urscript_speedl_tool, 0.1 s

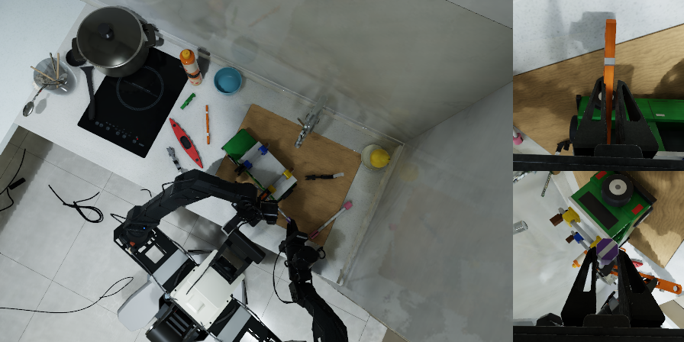R 126 1292 23, -6 53 85, -50 72 -48, 17. L -22 1340 65, 0 100 0, -69 0 72, 8. Camera 1458, 1 99 16, 100 -1 0

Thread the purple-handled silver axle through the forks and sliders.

speedl(in_tool([-0.052, -0.002, 0.042, 0.00, 0.00, 0.00]), a=5) # right
rq_move(255) # right
speedl(in_tool([0.000, 0.000, 0.000, 0.00, 0.00, 0.00]), a=5) # left
rq_move(255) # left
